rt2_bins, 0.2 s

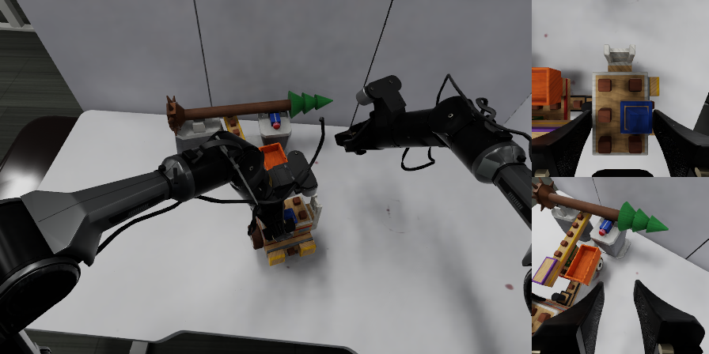R 468 -121 214, 47 56 -68, 66 -74 -15, 34. L 316 -2 136, 12 -30 -95, -91 -41 1, 75. Camera 13 -10 697, 57 6 -82, 11 -99 0

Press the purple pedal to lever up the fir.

0 128 128 128 128 128 128 169 124 136 139 104 119 129 55
